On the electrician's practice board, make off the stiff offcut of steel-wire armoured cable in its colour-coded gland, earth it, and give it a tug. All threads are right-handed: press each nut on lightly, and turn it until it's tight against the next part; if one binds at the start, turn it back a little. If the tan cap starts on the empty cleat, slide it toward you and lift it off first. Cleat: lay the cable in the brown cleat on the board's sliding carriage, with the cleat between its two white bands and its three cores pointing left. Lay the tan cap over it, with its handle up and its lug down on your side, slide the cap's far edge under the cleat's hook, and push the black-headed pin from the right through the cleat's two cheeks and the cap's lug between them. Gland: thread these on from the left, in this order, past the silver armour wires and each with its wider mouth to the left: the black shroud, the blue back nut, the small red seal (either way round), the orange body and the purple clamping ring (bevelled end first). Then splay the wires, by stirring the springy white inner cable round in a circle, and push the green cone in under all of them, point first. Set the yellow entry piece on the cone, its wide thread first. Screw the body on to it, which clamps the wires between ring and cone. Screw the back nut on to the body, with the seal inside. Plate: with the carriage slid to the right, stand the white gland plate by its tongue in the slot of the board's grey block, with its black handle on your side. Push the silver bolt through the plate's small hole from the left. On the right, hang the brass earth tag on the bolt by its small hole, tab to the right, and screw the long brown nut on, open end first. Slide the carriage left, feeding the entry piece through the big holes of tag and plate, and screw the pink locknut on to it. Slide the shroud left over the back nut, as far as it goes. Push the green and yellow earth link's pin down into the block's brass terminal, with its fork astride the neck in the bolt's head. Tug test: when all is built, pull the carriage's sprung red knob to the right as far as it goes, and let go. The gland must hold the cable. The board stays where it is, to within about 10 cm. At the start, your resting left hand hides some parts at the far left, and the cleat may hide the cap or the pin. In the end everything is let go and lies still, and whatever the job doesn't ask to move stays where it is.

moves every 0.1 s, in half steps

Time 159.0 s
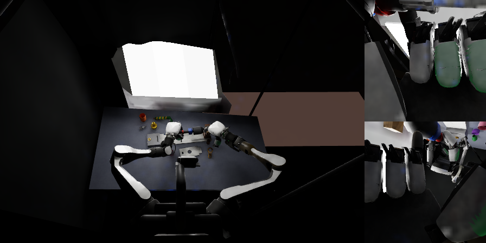C557 R547795407444582489548521415091 L502804421581550529488465593025

L523502500
L523502500
L521500501
L521500501
L517500499
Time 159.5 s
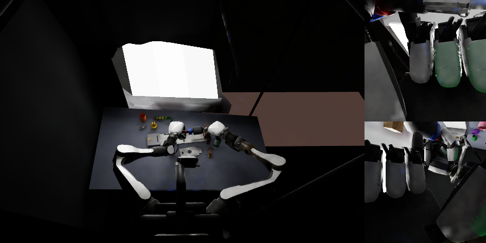C557 R547795407444582489548521415091 L507804422582550528489466593025

L514502499
L516502501
L518500501
L516500501
L509500498
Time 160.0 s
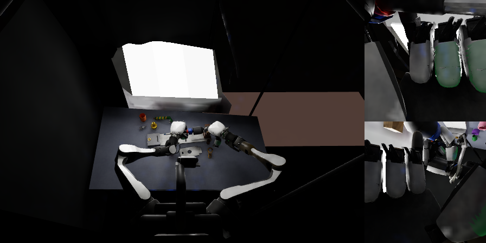C557 R547795407444582489548521415091 L509804423582550528489466593025

L504500499
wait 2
L502502499500500500525
L502500499500500500525
L502500499500500500521
L499502498500500500512
